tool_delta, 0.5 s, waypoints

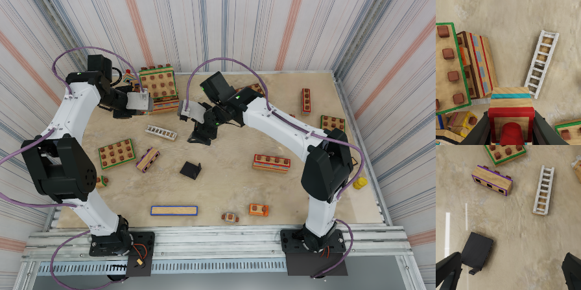R -86 654 427, -66 75 9, 10 -3 99, 78. L -275 667 525, 35 87 36, -2 39 -92, 31. Camera 845, -1 87 49, 100 1 0

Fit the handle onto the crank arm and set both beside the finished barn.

R478478529501467525501 L455550471476474492469
